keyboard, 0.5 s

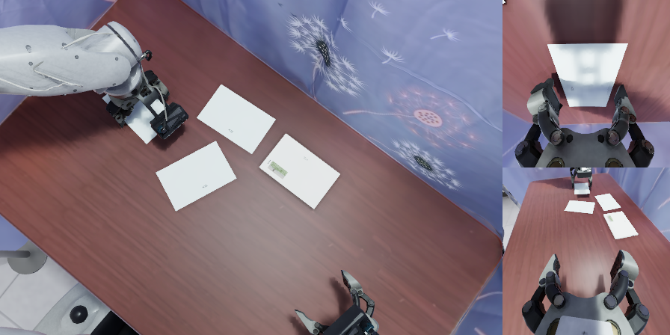R 130 851 -56, -60 34 72, 77 1 63, 100. L -225 947 318, 1 100 1, -71 1 -70, 100. Camera 956, 1 98 19, 100 -1 0

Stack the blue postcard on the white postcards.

R> x1 L> f5
